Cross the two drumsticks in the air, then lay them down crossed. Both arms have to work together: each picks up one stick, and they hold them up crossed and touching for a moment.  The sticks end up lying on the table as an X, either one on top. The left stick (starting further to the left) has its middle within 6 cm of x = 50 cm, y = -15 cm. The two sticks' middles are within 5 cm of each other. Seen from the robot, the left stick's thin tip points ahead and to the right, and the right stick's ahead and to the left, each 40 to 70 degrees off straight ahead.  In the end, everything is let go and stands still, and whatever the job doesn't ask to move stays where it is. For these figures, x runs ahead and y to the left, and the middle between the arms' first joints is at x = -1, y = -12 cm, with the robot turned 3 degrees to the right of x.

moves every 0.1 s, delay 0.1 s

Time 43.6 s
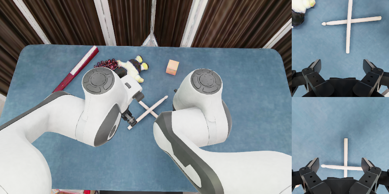C568 R531680303497600507432503427085e553552203 L480677303507599509568502427085e438552206

R501497497498498503500 L500504496
R502497497498498502500 L500503497
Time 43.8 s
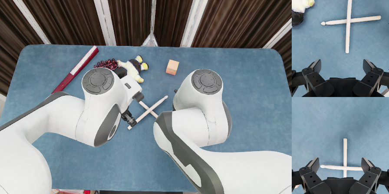C568 R531680303496600506432502427085e553552203 L480677303508599508567501426085e438552206

R502497498 L500502498
R501497499 L501502499
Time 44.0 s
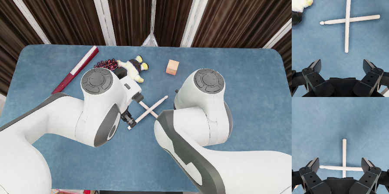C568 R532680302495600505433500426085e553552203 L479678302508599507567500426085e438552206

R500497500
R499498501 L502501500
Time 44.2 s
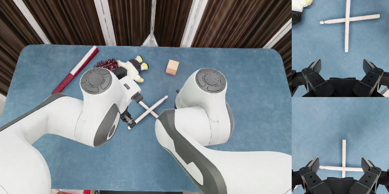C568 R532679302495600505433500426085e553552202 L479678302508599507567500425085e438552206

L502501500
hold
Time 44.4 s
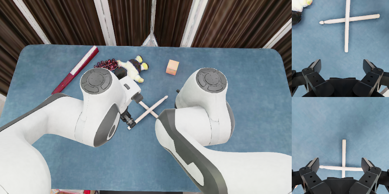C568 R532679302495600505433500426085e554552202 L479678302508599507567500425085e438552206

hold
hold
